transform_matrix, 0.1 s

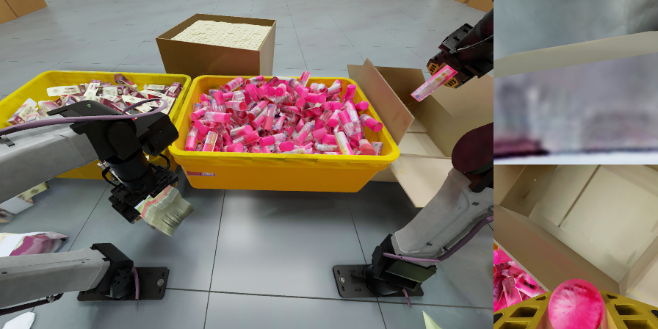R 364 -455 344, 46 -26 -85, -80 -54 -27, 29. L 153 236 142, 6 9 -99, 82 -57 -1, 79. Camera -87 13 566, 64 -1 -77, -1 -100 0
right matrix: 0.385 -0.800 0.459 0.364 -0.802 -0.537 -0.263 -0.455 0.457 -0.267 -0.849 0.344; gripper: 0.029
left matrix: 0.570 0.820 0.057 0.153 0.814 -0.573 0.093 0.236 0.109 -0.007 -0.994 0.142; gripper: 0.079

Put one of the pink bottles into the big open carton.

right matrix: 0.403 -0.794 0.455 0.383 -0.780 -0.558 -0.283 -0.482 0.478 -0.241 -0.845 0.317; gripper: 0.022
left matrix: 0.659 0.747 0.083 0.145 0.741 -0.665 0.096 0.197 0.127 -0.002 -0.992 0.139; gripper: 0.072
